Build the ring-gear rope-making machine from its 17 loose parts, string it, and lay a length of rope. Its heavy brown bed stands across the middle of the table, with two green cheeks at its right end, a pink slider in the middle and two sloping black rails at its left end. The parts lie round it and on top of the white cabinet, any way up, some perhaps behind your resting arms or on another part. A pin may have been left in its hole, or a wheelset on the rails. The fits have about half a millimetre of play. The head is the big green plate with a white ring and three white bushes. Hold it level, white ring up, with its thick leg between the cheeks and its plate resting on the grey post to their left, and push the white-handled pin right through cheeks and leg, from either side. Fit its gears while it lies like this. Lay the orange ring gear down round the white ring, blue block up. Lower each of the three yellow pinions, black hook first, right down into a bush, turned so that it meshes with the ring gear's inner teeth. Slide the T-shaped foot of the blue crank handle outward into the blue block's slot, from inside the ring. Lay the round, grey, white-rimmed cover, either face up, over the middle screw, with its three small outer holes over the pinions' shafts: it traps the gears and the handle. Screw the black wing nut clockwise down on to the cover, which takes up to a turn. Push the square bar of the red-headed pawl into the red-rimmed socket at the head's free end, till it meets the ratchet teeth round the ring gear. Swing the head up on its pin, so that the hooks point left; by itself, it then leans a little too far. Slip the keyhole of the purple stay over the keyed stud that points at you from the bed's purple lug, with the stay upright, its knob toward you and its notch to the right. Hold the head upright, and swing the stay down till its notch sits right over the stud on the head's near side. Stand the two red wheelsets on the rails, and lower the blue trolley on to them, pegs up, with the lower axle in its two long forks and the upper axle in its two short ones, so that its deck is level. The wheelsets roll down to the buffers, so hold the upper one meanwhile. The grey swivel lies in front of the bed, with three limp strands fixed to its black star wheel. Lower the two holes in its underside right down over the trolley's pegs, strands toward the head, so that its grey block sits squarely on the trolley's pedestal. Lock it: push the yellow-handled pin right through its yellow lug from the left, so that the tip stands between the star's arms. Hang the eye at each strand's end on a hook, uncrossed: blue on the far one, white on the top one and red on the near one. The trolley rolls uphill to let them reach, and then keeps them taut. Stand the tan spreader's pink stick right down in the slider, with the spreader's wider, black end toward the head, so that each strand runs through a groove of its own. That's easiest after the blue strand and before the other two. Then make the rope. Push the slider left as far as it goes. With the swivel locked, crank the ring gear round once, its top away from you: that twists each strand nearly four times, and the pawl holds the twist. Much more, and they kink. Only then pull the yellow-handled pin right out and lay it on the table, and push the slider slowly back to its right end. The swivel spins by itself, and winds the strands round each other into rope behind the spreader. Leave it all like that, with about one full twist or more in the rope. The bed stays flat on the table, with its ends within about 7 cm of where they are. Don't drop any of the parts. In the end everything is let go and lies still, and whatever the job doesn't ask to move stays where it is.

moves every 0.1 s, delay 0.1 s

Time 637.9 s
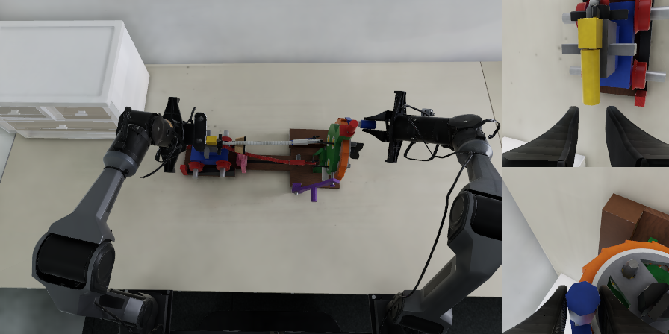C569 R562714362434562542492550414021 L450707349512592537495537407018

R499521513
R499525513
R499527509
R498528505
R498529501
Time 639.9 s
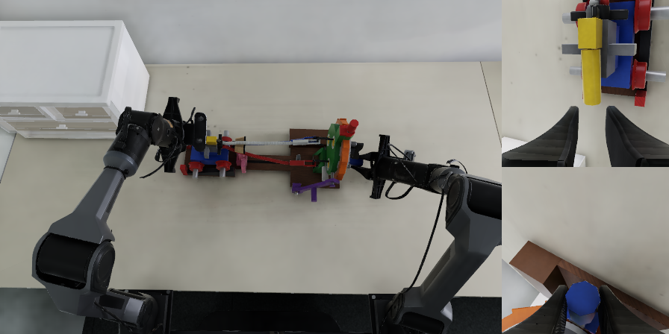C569 R559743348435562544489550414021 L450707349512592537495537407018

R496488465
R497484467
R497480470500498502500
R497477472501498502500
R497473475500498503500
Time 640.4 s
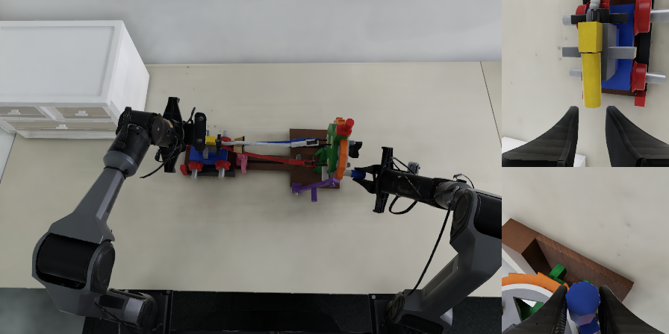C569 R559739338436563544491551414021 L450707349512592537495537407018

R498471478500498504500
R498469483500499504500
R498467487500499504500
R499466492499500504500
R501465496499501504500
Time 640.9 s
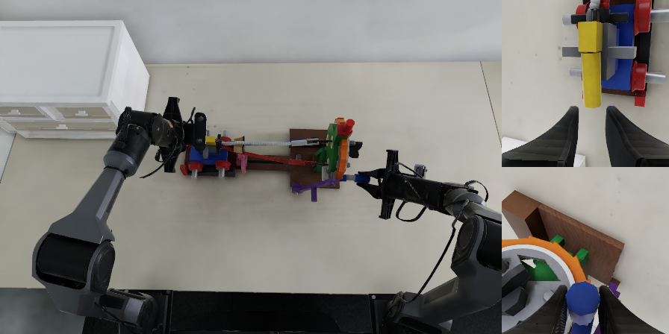C569 R559729332436563543493551414021 L450707349512592537496537407018

R500474498500501504500
R500483499500501504500
R500489500501501503500
R500491500
R500492500
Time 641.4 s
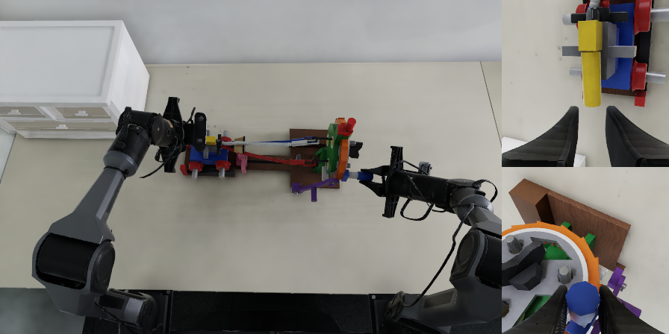C569 R559724331435563542493550414021 L450707349512592537496537407018

R500492500
R500493500
R500495500
R500498499
R499499499
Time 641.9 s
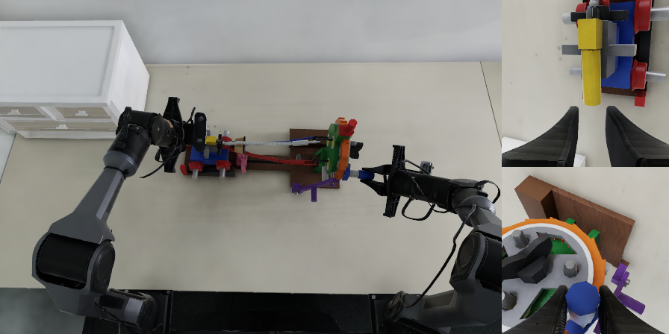C569 R559722331434562543491551414021 L450707349512592537496537407018

hold
hold
hold
hold
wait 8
R500501499499500500521
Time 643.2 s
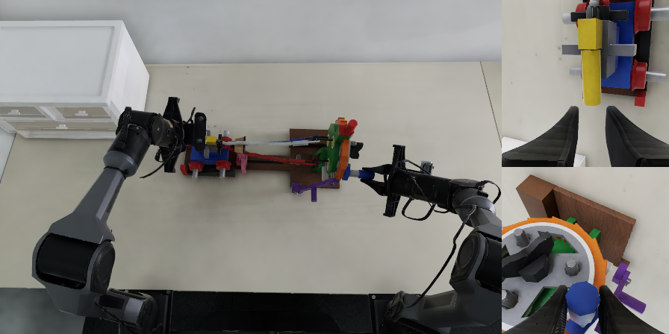C569 R559722332434561544491551414021 L450707349512592537496537407018

R500501499499500500521
R500502500499499500513
R500503499
R501503499
R501504499
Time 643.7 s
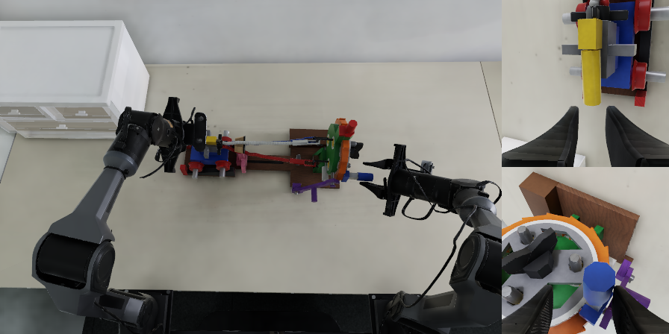C569 R559720332434560544489551415041 L450707349512592537496537407018

R500504499
R500503499
R500503499
R500503499
hold
hold
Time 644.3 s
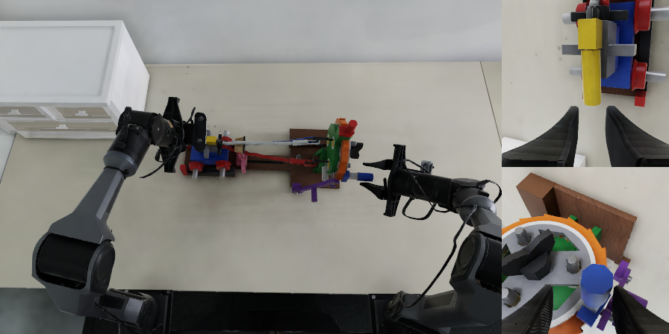C569 R559721332434561543491551414041 L450707349512592537496537407018

hold
hold
R505497497 L501508503500499500514
R510493493 L502517507501498501514
R514490491 L503524509500498501507
R515487490501501500500 L503528510
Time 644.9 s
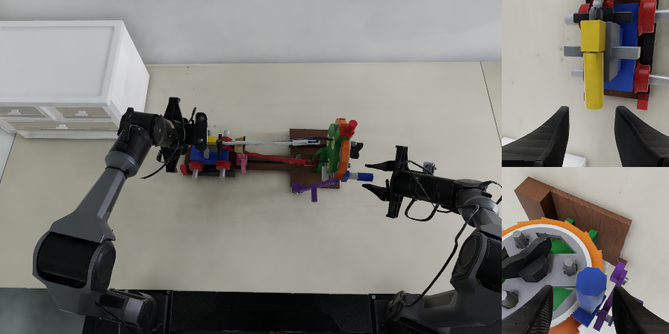C569 R561721330434562543491550414041 L451709350512592538497538408032

R518490490501502498500 L501524508
R520494491500503497500 L501518506
R519498492500503497500 L500513504
R516499493500502498500 L500508503
R513498495500502498500 L499506501
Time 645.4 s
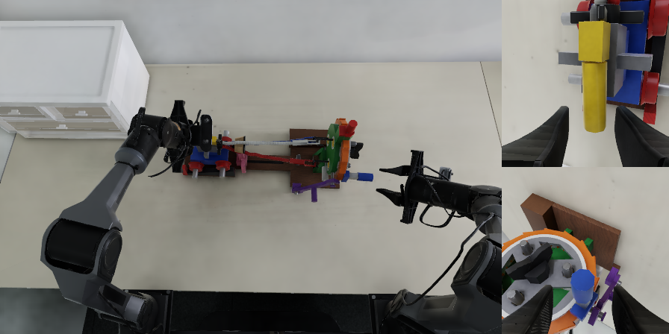C569 R569720327437564544490550414041 L452715352511592538498538408032

R511498495 L499505501
R509498496500501498500 L499505501
R509497497 L499505501
R508497498501501498500 L499504500
R509497498 L499502500
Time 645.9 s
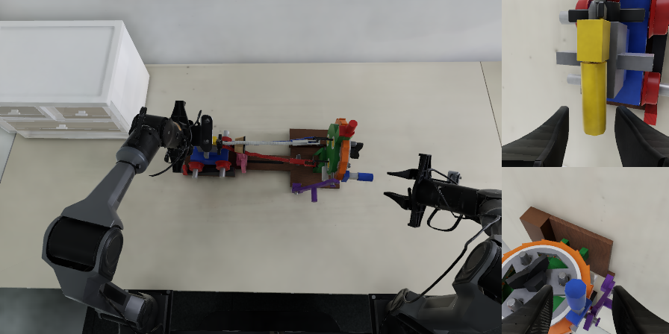C569 R573721325440566544489549413041 L452716353511592537497538407032

R506497498501501498500
R504497499
R502496500
R501496500
R501496500
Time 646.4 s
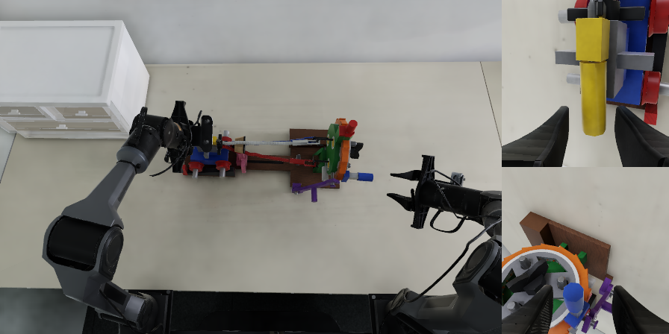C569 R575721325440567545489548413041 L452717353511592537497538407032

R501496501
R501497500
R501498500
hold
hold
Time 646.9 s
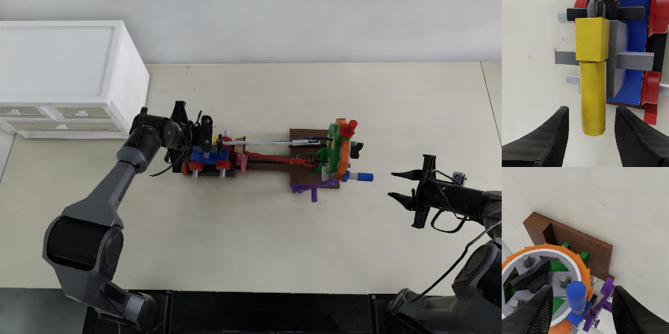C569 R575720325441567546490550414041 L452717353511592537497538407032

hold
L500501500500500500494
L500502500500500500494
L500501500500500500488
L500500500501500500488
L500500500501500500488
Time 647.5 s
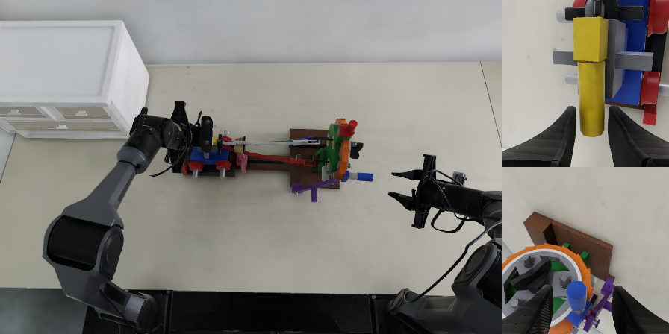C569 R575720325441567546489550414041 L452717353511592537497537407020

L500500500500500500490
L500500500500500500491
L500500500500500500494
L496500500500500500504
L491500500
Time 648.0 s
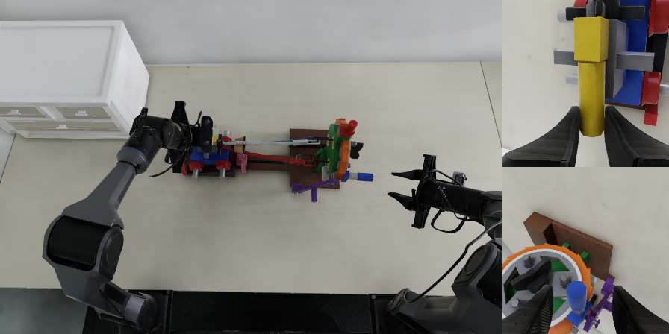C569 R575720325441567546489550414041 L452717353511592537497538408017

L487500500
L483500500
L479499500
L478499500
L482499499
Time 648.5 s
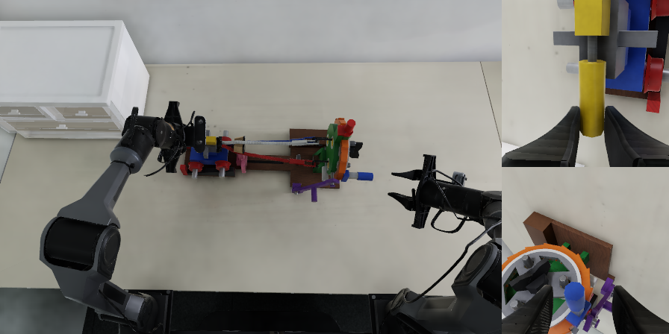C569 R575720325441567546489550414041 L447717353510592538497538408017

L486498499
L489498499
L490497499
L491496499
L491495499
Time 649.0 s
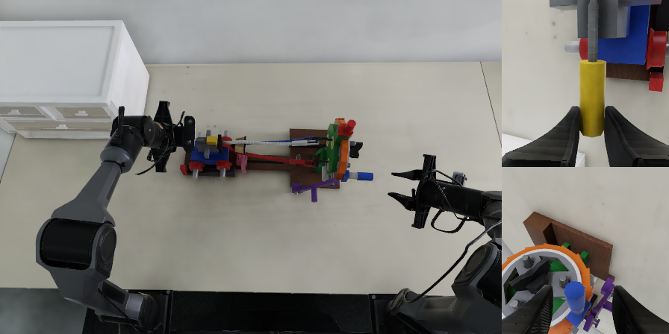C569 R575720325441567546489550414041 L441718353510592537496538408017

L492495499
L494495498
L497495498
L499495498
L500495498
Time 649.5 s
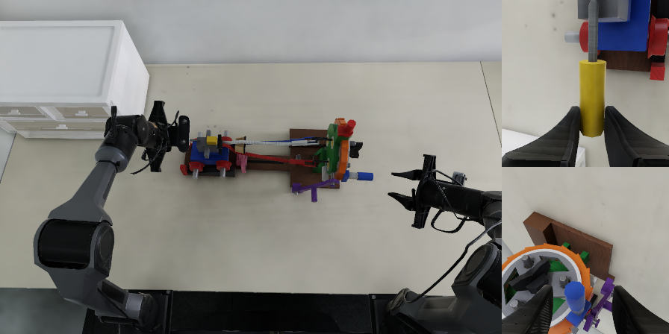C569 R575720325441567546489550414041 L439718354510592537496538408017

L500496498
L500496498
L500497499
L500498500
hold
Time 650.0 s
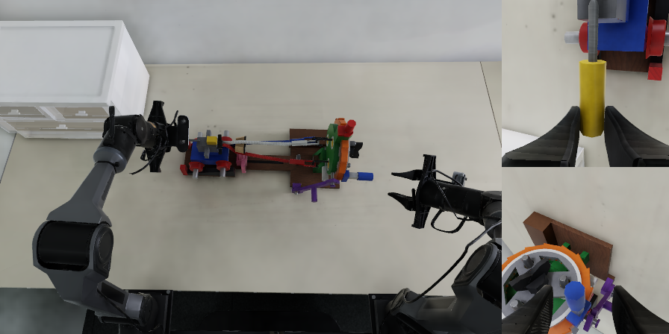C569 R575720325441567546489550414041 L439717353511592537497538407017

hold
L500498501
L500498501
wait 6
L498504487498502501500
L496509474497504502500
L496513461494507502500
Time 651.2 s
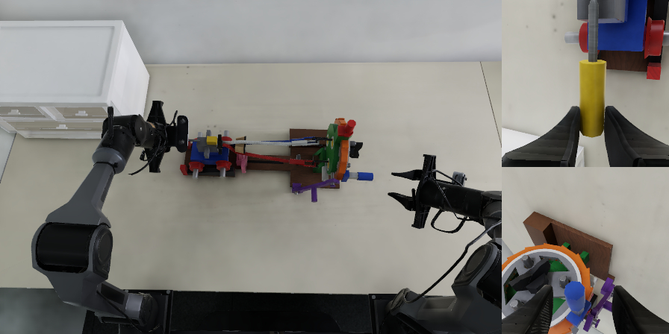C569 R575720325441567546489550414041 L438716351511592537496538407017

L497515456492509503500
L498511467494507502500
L500512466493508503500
L502515462491509503500
L503517459490510503500
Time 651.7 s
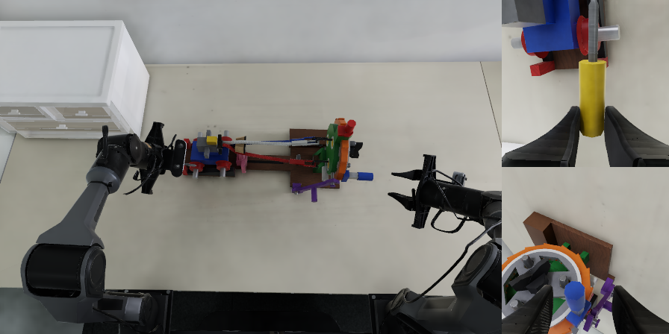C569 R575720325441567546489550414041 L437720338511595529485531406017

L504524460489511504500
L507530462488513505500
L507531467489512505500
L507535471489513505500
L507540473489513505500
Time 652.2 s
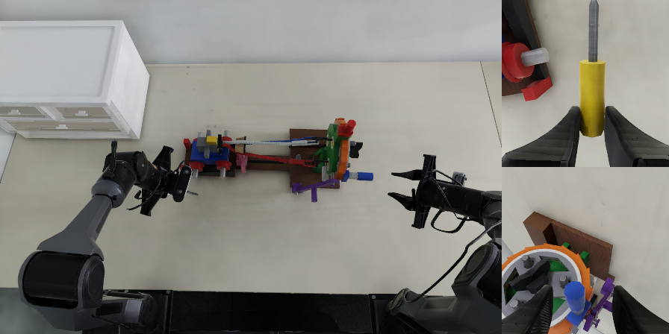C569 R575720325441567546489550414041 L439728324511598515472517406017

L507541476489513505500
L504529484493509504500
L503526487495508503500
L503524488495507503500
L503525487495507503500
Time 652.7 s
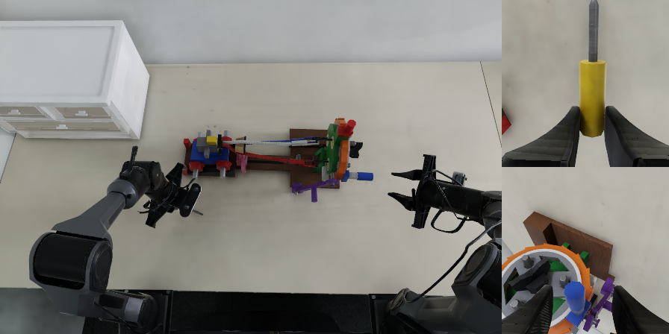C569 R575720325441567546489550414041 L442739317508600503460506408017

L502523487495507503500
L501517490496505502500
L500515493497504502500
L499514494498503502500
L499515494498503501500
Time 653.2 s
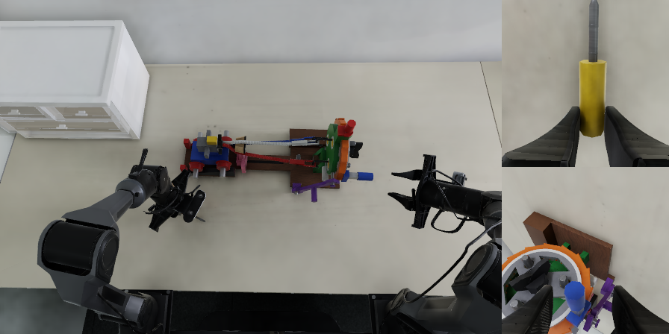C569 R575720325441567546489550414041 L443744315507600500456503410017

L499516494498503501500
L499514494498502501500
L500513495
L500512494
L500511494
